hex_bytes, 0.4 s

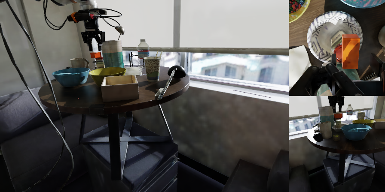R -281 73 946, 0 100 0, -93 0 37, 60. Camera 227, -2 36 93, 100 5 0

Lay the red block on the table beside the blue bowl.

7FA8018AE80080080051E
